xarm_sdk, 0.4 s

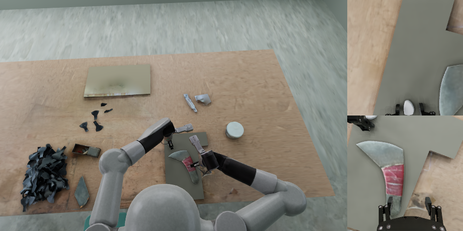R 336 -198 103, 21 7 -97, 34 -94 1, 68. L 491 -36 28, 2 -6 -100, -95 -30 0, 41. Camera 80 -37 1216, 46 -3 -89, -7 -100 0
right.set_servo_cartesian([336.2, -197.7, 102.9, 179.7, -12.8, 19.6])
right.set_gripper_position(836)
left.set_servo_cartesian([491.3, -35.8, 28.3, -179.9, -3.8, -72.5])
left.set_gripper_position(506)

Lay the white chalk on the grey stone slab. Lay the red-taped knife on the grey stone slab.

right.set_servo_cartesian([336.3, -198.0, 102.9, 179.7, -12.9, 19.6])
right.set_gripper_position(850)
left.set_servo_cartesian([492.2, -33.5, 50.0, -179.9, -3.9, -72.4])
left.set_gripper_position(519)
